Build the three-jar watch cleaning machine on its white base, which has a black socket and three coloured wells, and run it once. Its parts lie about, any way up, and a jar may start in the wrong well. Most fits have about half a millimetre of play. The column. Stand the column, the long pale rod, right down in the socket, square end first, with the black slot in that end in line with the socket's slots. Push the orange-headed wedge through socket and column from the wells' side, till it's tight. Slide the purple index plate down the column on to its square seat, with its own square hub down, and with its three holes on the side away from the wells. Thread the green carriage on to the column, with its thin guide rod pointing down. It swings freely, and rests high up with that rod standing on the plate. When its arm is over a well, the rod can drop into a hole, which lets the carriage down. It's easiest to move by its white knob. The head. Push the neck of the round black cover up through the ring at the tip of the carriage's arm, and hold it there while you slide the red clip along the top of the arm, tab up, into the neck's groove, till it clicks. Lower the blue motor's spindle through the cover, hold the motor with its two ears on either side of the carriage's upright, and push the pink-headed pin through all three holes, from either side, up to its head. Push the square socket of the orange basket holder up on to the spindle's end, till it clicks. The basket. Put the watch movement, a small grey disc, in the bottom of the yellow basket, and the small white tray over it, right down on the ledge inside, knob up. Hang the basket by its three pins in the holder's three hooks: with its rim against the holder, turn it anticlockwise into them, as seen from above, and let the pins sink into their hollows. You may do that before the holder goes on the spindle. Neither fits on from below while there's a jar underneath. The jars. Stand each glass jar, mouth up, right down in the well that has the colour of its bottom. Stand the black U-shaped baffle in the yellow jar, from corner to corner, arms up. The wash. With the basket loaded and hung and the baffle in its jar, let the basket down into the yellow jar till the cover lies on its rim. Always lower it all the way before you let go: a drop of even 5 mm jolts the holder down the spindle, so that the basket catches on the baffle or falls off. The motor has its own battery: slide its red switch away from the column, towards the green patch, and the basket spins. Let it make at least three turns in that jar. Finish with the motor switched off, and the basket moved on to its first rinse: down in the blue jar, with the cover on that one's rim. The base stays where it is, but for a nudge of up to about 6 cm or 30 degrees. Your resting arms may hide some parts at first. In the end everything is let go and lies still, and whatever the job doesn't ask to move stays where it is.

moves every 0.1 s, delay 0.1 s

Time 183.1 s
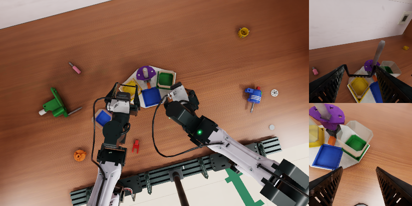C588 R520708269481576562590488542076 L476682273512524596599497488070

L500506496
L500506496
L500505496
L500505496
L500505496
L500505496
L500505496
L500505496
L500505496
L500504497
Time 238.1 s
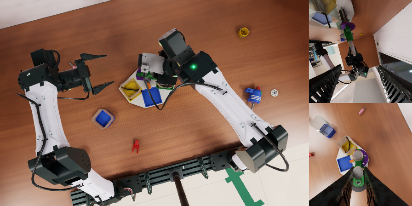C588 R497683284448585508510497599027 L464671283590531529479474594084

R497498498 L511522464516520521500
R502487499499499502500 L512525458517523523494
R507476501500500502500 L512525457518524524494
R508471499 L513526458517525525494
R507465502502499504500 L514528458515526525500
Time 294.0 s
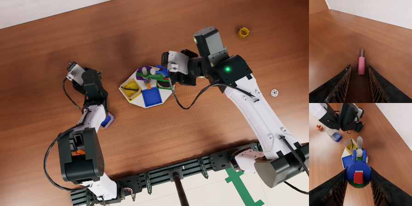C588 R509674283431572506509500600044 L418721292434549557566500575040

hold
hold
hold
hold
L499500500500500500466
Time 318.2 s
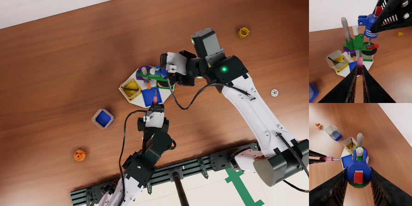C588 R508677282431572505508500600044 L500686257506548587600498494012

R503520504497500499490
R502526503496500499490
R503530502496500498490
R503533502495500498490
R503524501497500497490
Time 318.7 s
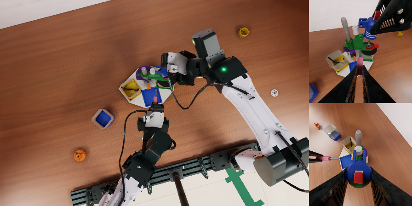C588 R508680283430571506508500600044 L500686257506548587600498494012

R501509499499500499490
R501505501
R501505501
R501504501
R501503501
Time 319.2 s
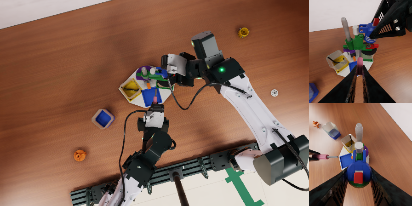C588 R508683283430571505508501600044 L500686257506548587600498494012

R501503501
R501504501
R501503501
R501504501
R501504501
R501504501
R501503501
R501503501
R501503501
R501513501499500498490
R501523502
R502524501
R502522501499500498490
R502517501
R502515501
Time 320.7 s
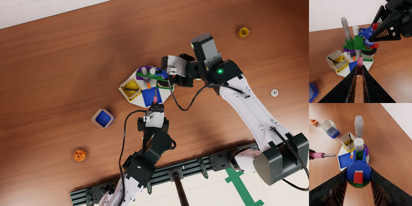C588 R508686283430571506508499600044 L500686257506548587600498494012

R502513502
R501512502
R501512502
R502512502
R502512502
R502512502
R502512502
R502512502
R502512502
R502512502
R502512502
R501511502
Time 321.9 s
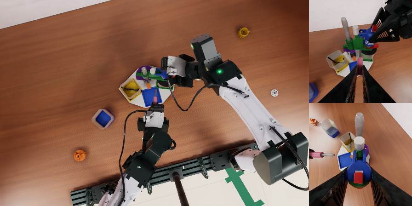C588 R508687283430571506508499600044 L500686257506548587600498494012

R501507502
R501504501
R501502501
R501503501
R501503501
R501503501
R501503501
R501502501
R501502501
R501502501
R501502501
R501502501
R497496503502499500490
R493491505503498501490
R495496501501498500490
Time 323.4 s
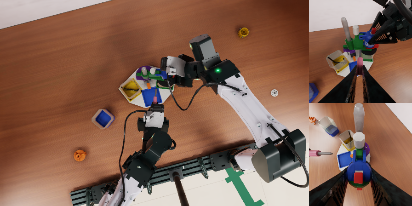C588 R509689283431572505507500600044 L500686257506548587600498494012

R498500498500498500490
R498497499
R497496499
R497495498
R497495498
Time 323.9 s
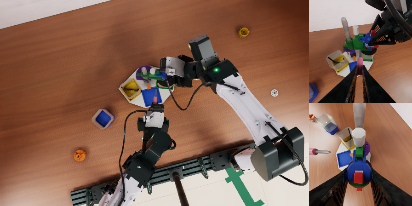C588 R509691283432573504507500600044 L500686257506548587600498494012

R497495498
R497495498
R497495498
R497495499
R497495499
R497495499
R497495499
R497495499
R497495499
R497495499
R497495499
R498495500
R498495500
R498495500
R497495500
R498495501
R498495501
R498495501
R497495501
R497495501
R498496501
R498497501
R498497501
R498497501
R498497501
R498497500
R498497501
R499497501
R498497500
R498497500
R499497501
R498497500
R498497500
R499497501
R499497501
R498497500
R498497500
R499497501
R499497501
R498497501
R498497500
R498497500
R499497501
R499497500
R498497500
R498497500
R499497500
R499497500
R499497501
R499497500501501501490
R500496500
R500496500
R500496500
R500496500
R500496500
R500496500
R500497500
R500497500
R500497500
R500497500
R500497500
R500497500
R500497500
R500497500
R500497499
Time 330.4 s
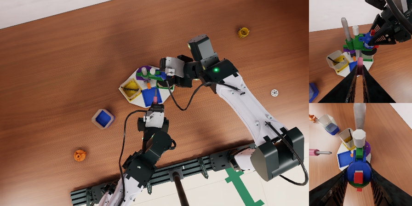C588 R508690282432573504506501600044 L500686257506548587600498494012

R501498499
R501499498
R501501498
R501501498
R501501498
R501501498
R501501498
R500501498
R501501498
R501502498
R500502498
R500502498
R500502498
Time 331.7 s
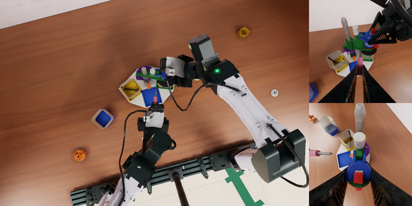C588 R508689283431573505507499600044 L500686257506549587600498494012

R500502498
R501502498
R501502498
R500502499
R500502499
R500502499 L501499508499499498490
R500502499 L502497517499498496490
R500502499 L504497521498498495490
R500502499 L503495524499498495490
R500502499 L503495520500499496490
R500502499 L502496516
L502496512
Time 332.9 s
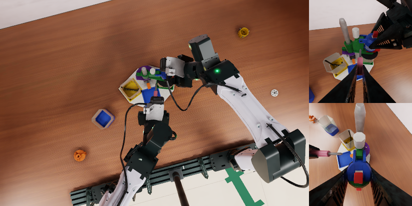C588 R508689283431572505507499600044 L500687262506551586600495496012

R500502499 L502495510
L503494508
L503494508
L502494508
L502495508
L502495507
L502495507
L502495507
L502495507
L502495507
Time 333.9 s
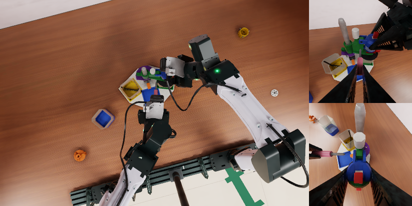C588 R508689283431572505507499600044 L501687263506551586600495496012

L501495506
L501497504
L500499502
hold
hold
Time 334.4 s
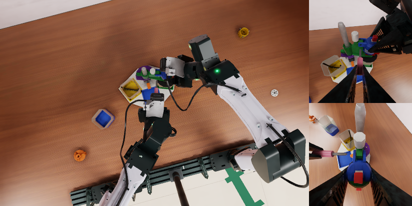C588 R508689283431572505507499600044 L501686265507550586600493496012

L500500504
L501500506
L501500508
L502499508
L501499505
L501499503
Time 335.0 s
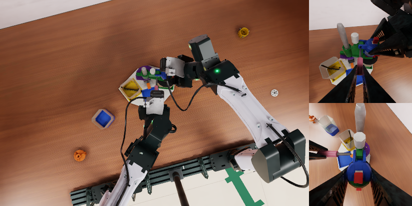C588 R508689283431572505507499600044 L501686267507550586600493497012

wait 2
L500499503
L500499504
L500500505
L501500505
L501500507
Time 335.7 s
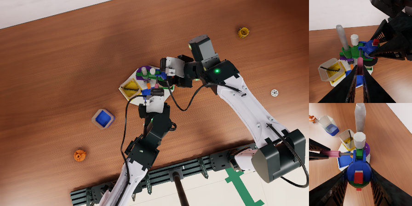C588 R508689283431572505507499600044 L501686269507550587600493497012

L501500509
L500500507
L500501503
hold
hold
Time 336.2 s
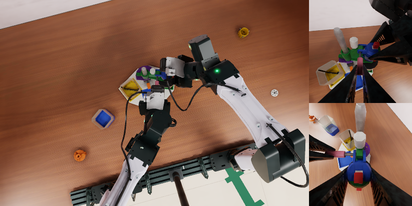C588 R508689282431572505507500600044 L502686271507550586600493496012

L500500503
L500500505499500501490
L500500506
L500500506
L500501503
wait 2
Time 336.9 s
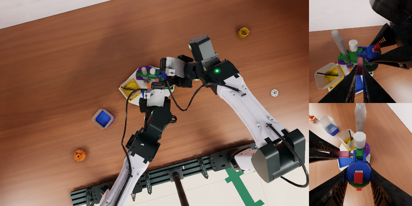C588 R508689282431572505507500600044 L502686273507550586600493497012

hold
R500500500501500500514
hold
hold
R505502503501502498491
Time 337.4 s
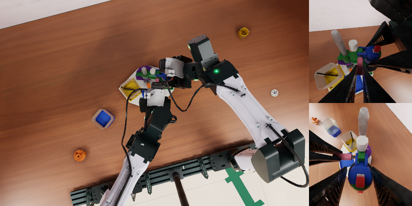C588 R507689281429571503505501600056 L502686273507550586600493496012

R506503505502503497491
R506503505502503497495
R506503504501503497500
R506503504501503497500
R506503504501503497500
R506502504501503497500
R506502504501503497500
R506502504501503497500 L500500503
R506502504501503497500 L500500506
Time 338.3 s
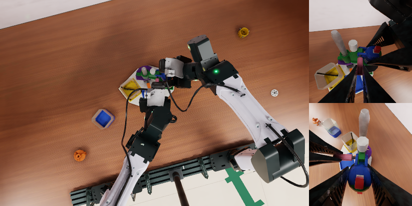C588 R507689281429570503505500600048 L502686273507550586600493496012

R506502504501503497500 L500500509500501501490
R506502503501502497500 L500500510
R505502502 L499500512
R504501501 L499500513
R504501500 L499500512
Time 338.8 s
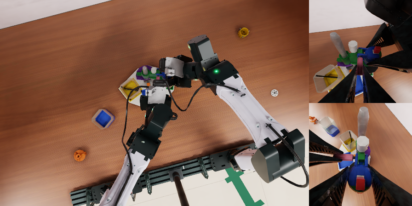C588 R507689283430572505506499600048 L503686275508551586600495494012

R502500499 L498500510
L496501497501498499490
R501499498 L492501488501497499490
R501499498 L495501493
L498500499501499499490
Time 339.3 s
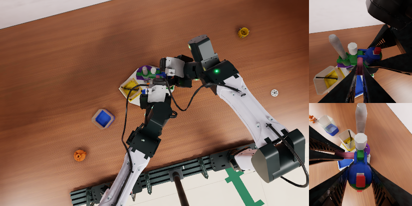C588 R508690283431572505507499600048 L502686276507551586600495495012

hold
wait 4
L499501499501499500520
R500499499 L499501499501499500520
L498502498500499500514
L498505496
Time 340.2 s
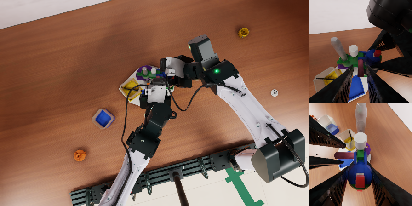C588 R508690282432573505507500600048 L502685276507549587600494495031

R500499500500500500514 L497500482
R500498500500500500514 L495495468498500501500
R500498500501500501507 L486470474500497500529
R500497501 L481444490504494498529
R508484502502499502500 L469444505506490497514
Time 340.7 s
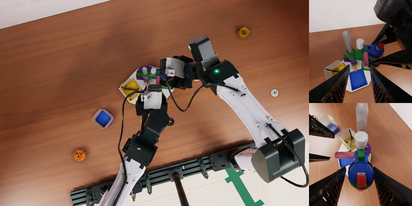C588 R508690282432573504507501600061 L498682270504552585600496498052

R516470503503499503500 L458449513507487497500
R521460505505499504500 L456475512502487499500
R524454510507500505500 L465493510498489500500
R533472518507510503500 L478497507498493500500
R543494525505520501500 L485497506499496499500
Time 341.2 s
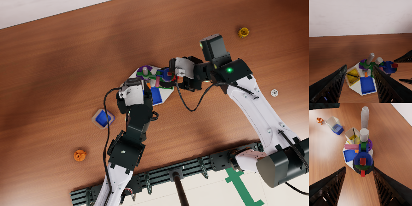C588 R516683280432573503509504600061 L483671274491549587599495513059

R551510530502528500505 L493497504
R556519530498533498505 L498498502
R558519533497536498505 L503498501
R559516534498537498500 L503498501
R560522534496538498505 L503498501
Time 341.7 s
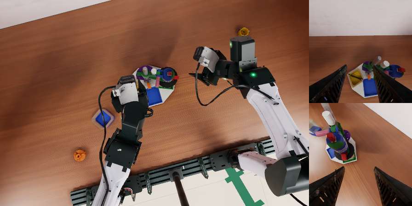C588 R535687292436571530542500591067 L479670275488549586598495517059

R560529533494538498500 L503498501
R561528532494539498500 L503499501
R562528532494539498500 L503499501
R563530532494540498500 L503499500
R564530532495540498500 L503500500
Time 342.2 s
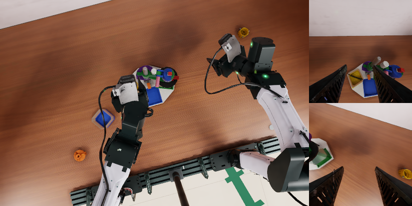C588 R556694306455570555578501563071 L479670275488549586598495517059

R566524536497540498500 L503499500
R567517540499541499500 L503499500
R568516539499541499500 L503499500
R568513540500541498500 L503500500
R559512537501535498500 L503500500
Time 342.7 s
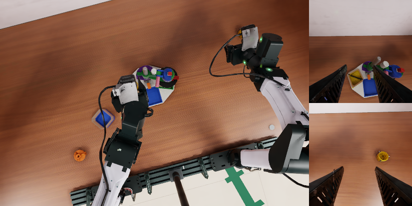C588 R578703320483572567597503522071 L479670275488549586598495517059

R551513533502529497500 L503500500
R535511525503520497500 L503500500
R524507519503513497500 L502500500
R517501514503509497500 L502500500
R515498512503507497500
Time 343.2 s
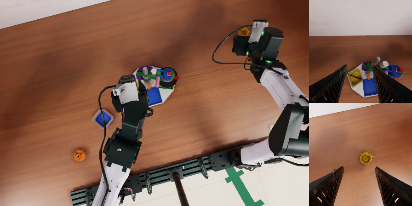C588 R589709328499572569600502498071 L480670275489550586599494516059

R514496511503506497500
R513497510502505497500
R513497510502505497500
R513497510502505497500
R513497510502505497500
R513497510502505497500
R513497510502505498500
R511498508502504498500
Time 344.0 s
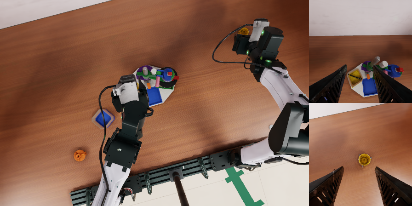C588 R590709329502571570600502496071 L480670275489550586599494516059

R508499505501503499500
R506499504
R505499503
R505499503
R505499503
R505499503
R505499503
R505500503
R505499503
R504500502
R503500502
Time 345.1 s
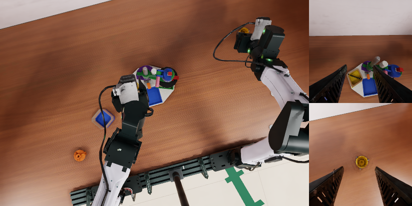C588 R592708330504571571600501494071 L480670275489550586599494516059

R503500502
R503500502
R503500502
R503500501
R502500501
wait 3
R500500504501506500491
R501501508502512500491
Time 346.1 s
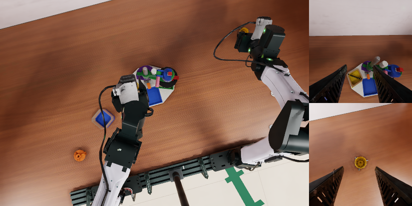C588 R593708331505571571600501492069 L480670275489550586599494516059

R501506509501516500495
R500511508500518500500
R497515507500513500500
R498516507500509500500
R499516507500505500500
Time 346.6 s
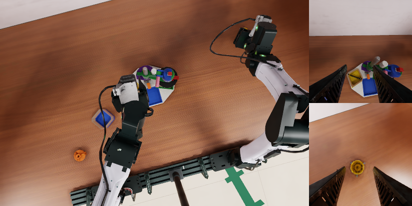C588 R595712334518570569597500474063 L480670275489550586599494516059

R497515507
R495516504
R494517502
R494512500
R494509498
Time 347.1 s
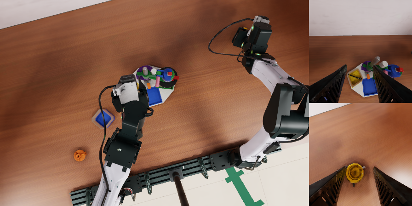C588 R597719337521570569595501470063 L480670275489550586599494516059

R493504498
R493503498
R493503498
R493503498
R494503498
R493503498
R493503498
R493503498
R493503498
R494503498
R494503498
R496503497
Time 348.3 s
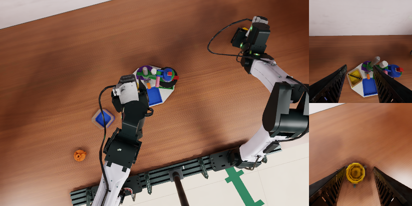C588 R596719337521570569596501470063 L480670275489550586599494516059

R497503497
R497503497
R497503497
R497503497
R497503497
R499503497
R500503497
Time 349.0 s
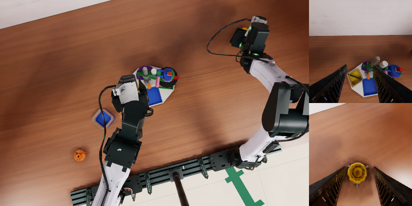C588 R595719337520570569596500471063 L480670275489550586599494516059

R500503497
R500503497
R500503497
R500503497
R500503497
R500503497
R500502498
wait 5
R500500500499500500465
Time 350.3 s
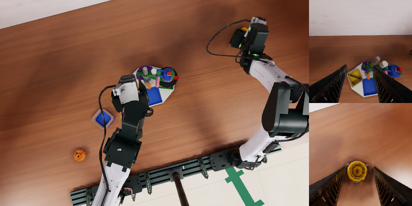C588 R595720336520570568596500471063 L480670275489550586599494516060

R500499500500500500465
R500499501500500500484
R500499501500500500492
R500498501500500500492
R500498501500500500492
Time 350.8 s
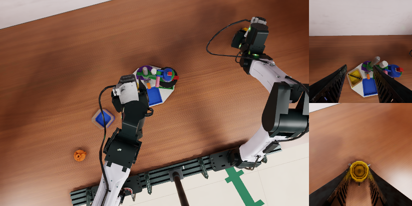C588 R595720336521570568596500471036 L480670275489550586599494516060

R501476508504500499490
R501454514507500499490
R493450504505497500490
R486445496505493500490
R471449482507488500490
R459462466506483500490
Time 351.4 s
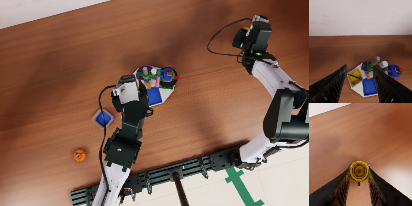C588 R593713334520571568596499472036 L480670275489550586599494516060

R451477454504480500490
R449482452503478500490
R450480452504478501490
R450479453505478501490
R450480452504478501490
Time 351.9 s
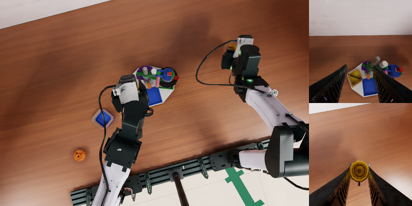C588 R575708312504570571600499495036 L480670275489550586599494516060

R450483451503479501490
R452486450503481502490
R455488450503483502490
R455492449502483502490
R455495450502483502490
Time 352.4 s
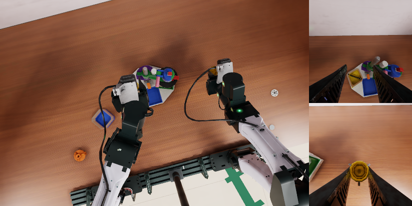C588 R555705289485569571598499522036 L480670275489550586599494516060

R455498450502483503490
R458501450501485502490
R459502450501486502490
R460502450501487502490
R461505451500488501490
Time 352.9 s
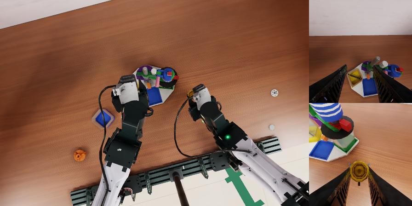C588 R533708265465569563587500549036 L480670275489550586599494516060

R462509452499488500490
R458502455500489502490
R453496458501490505490
R466503468502493504490
R480512477501497502490
